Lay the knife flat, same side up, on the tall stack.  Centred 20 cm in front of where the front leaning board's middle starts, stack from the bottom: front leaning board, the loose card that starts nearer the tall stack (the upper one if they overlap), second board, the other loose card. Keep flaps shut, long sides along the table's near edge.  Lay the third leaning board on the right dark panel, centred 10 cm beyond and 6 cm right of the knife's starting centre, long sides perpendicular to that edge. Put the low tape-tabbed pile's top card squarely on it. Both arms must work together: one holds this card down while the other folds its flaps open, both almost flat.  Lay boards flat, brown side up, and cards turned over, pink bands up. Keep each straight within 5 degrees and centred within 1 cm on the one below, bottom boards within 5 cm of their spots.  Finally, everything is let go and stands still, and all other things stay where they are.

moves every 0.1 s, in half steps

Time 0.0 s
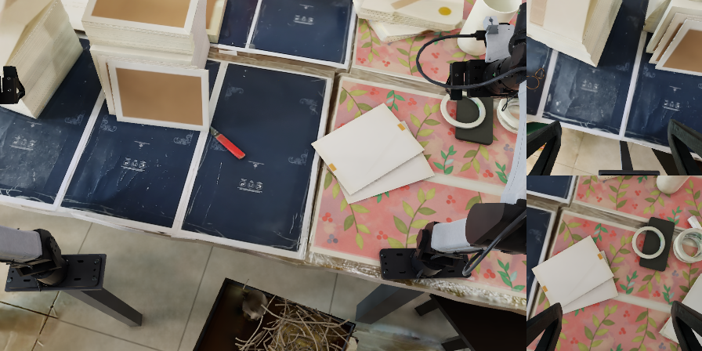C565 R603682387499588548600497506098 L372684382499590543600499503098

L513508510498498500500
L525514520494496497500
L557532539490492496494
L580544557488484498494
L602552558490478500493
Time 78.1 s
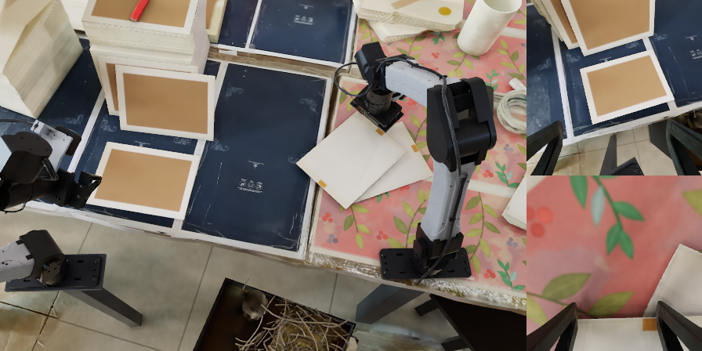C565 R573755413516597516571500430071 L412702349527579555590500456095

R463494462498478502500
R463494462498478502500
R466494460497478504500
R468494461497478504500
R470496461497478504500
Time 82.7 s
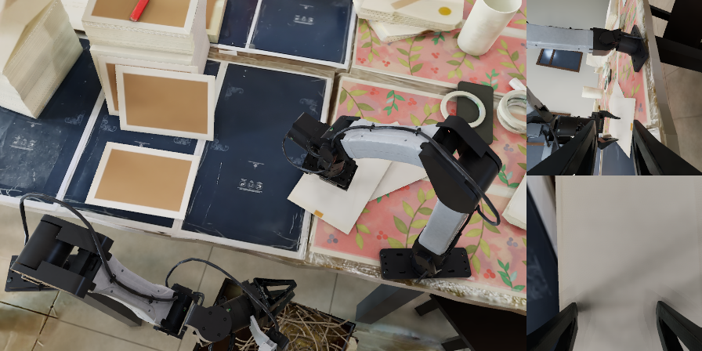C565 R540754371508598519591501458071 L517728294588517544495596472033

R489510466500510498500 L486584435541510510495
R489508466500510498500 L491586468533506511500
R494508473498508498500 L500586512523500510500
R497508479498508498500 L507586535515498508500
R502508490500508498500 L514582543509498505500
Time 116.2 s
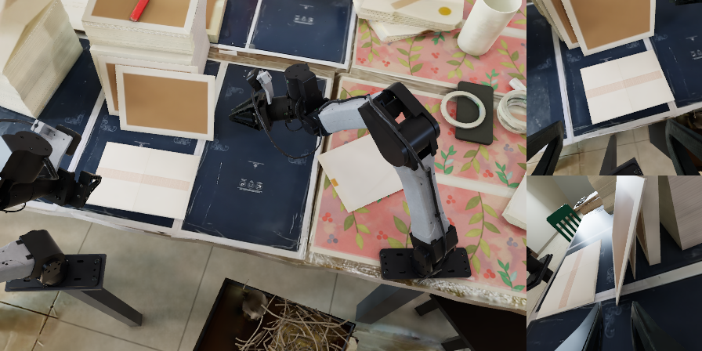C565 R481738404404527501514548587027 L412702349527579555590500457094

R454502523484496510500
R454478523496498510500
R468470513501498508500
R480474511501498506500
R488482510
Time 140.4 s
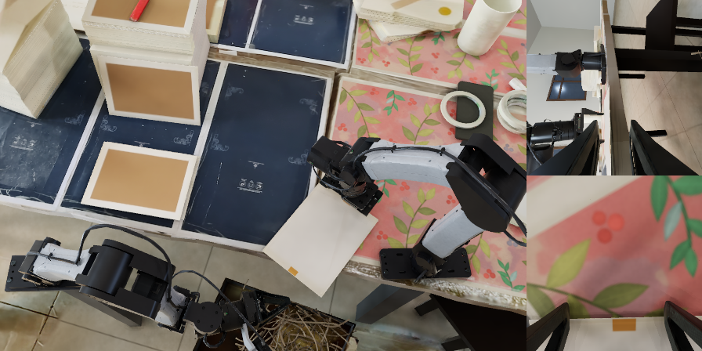C565 R554756360515597518579499439085 L516755294595515528487599490030

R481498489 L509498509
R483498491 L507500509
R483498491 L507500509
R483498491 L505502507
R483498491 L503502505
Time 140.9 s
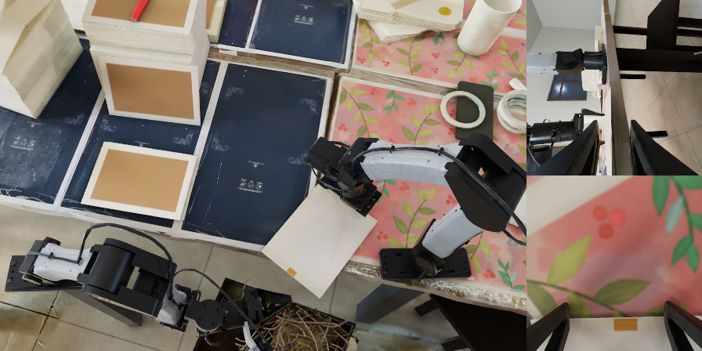C565 R553756359514597518579499439085 L517755295595514527488599490030

R487498492
R491498495
R494498499
hold
hold
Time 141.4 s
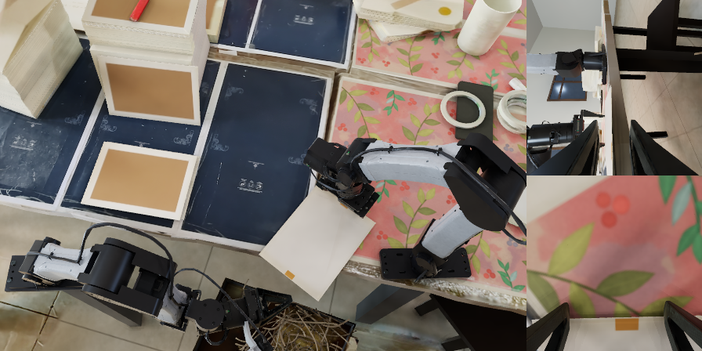C565 R552756358513598516579500439085 L517755295595514527488599490030

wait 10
R502496502
R501496504
R499492506503500505500
R499490508503500505500
R498480510507500509500
R496468514510500514500
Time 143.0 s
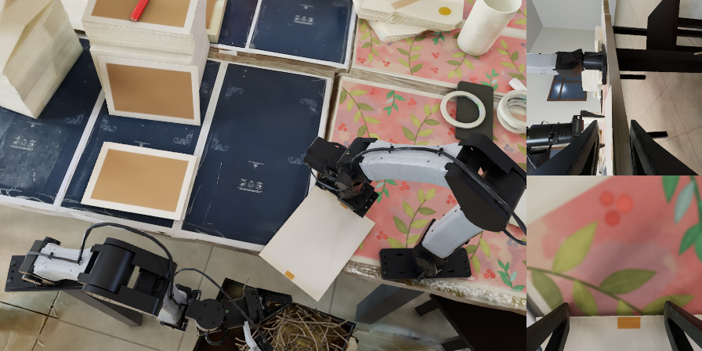C565 R551754358511598517580502440085 L517755296595514527488599490030

R491450521513494520500 L502502498
R488440524513488522500 L507502497
R483434534507466519500 L509502497
R476432539500444514500 L509502497502502502500
R471434544496416510493 L504504499
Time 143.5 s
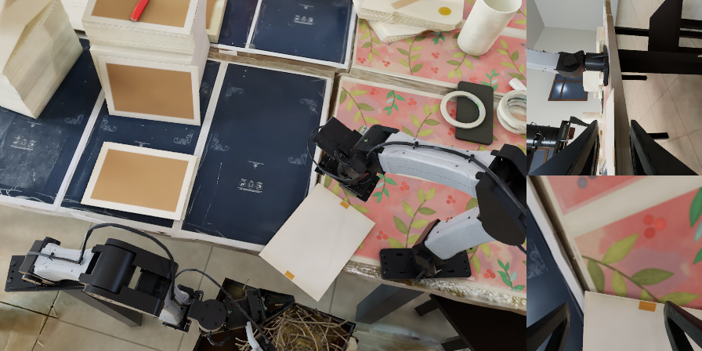C565 R547743365496598522587514454083 L519754295595513527489599490030

R471436546495398507493 L502506498
R472438548497386508493 L500506498
R474442549501378508500 L501506496
R478442549508374513494 L501506496
R478438549513374518500 L501506496
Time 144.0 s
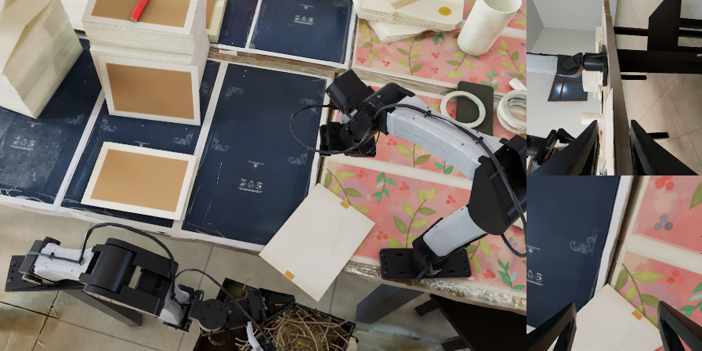C565 R543730376479597513597519517073 L519755295595514527488599491030

R484434552523374522494 L500504498
R486432554529374525500
R491428555536376526494
R495426556544378527500
R500426553550384528495
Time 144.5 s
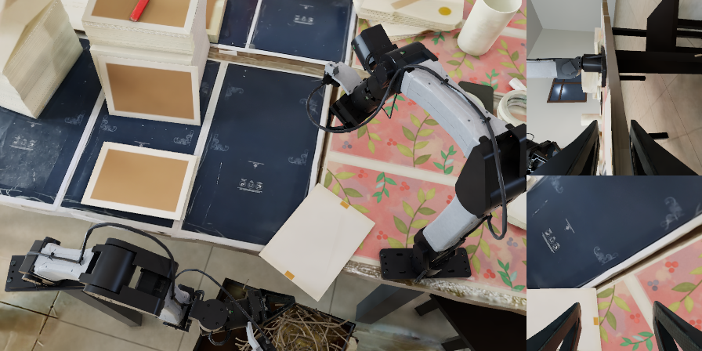C565 R543716390459591508559519579064 L519755295595514526488599491030

R503428549554390529500
R502442537547412525500
R500456524537430520500
R498474510522456516500
R497486504512474512500
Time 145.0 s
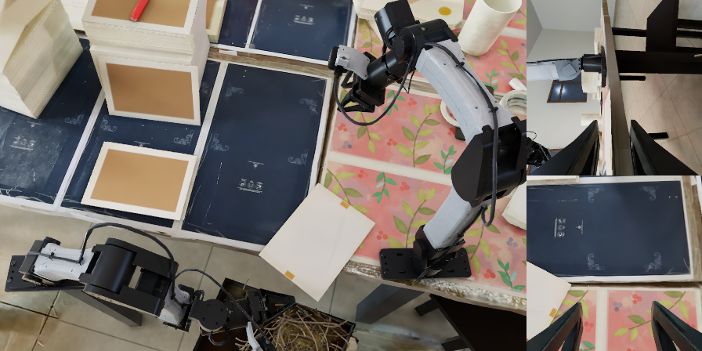C565 R544707396446584508516501599062 L519755295595514526488599491030

R498492500505486509500
R500494500501494506500
R500496500499498506500
R500496500499500506500
hold
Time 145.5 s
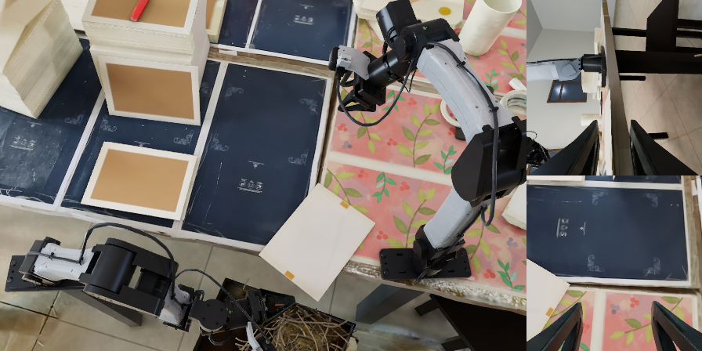C565 R543706396444583507512499599062 L519755295595514526488599491030

hold
hold
hold
hold
L503500505
L507500509
